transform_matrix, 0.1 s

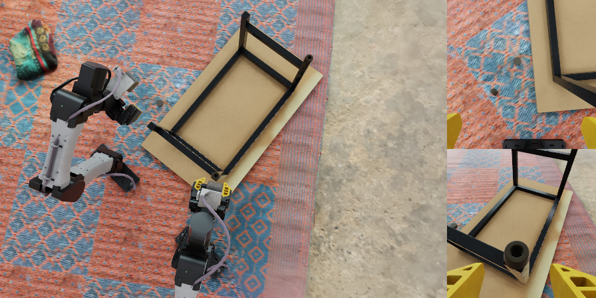R 193 -109 306, 78 45 -43, 50 -86 1, 55. L 195 262 296, 46 -2 -89, -2 -100 2, 94. Camera 147 -187 1366, 13 12 -98, 69 -73 0
right matrix: 0.370 0.503 0.781 0.193 0.221 -0.864 0.452 -0.109 0.902 0.005 -0.431 0.306; gripper: 0.055
left matrix: 0.888 -0.017 0.460 0.195 -0.007 -1.000 -0.023 0.262 0.460 0.017 -0.888 0.296; gripper: 0.094

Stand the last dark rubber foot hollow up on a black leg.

right matrix: 0.513 0.504 0.695 0.175 0.304 -0.864 0.402 -0.119 0.803 0.005 -0.596 0.334; gripper: 0.056
left matrix: 0.887 -0.017 0.461 0.195 -0.007 -1.000 -0.023 0.262 0.461 0.017 -0.887 0.297
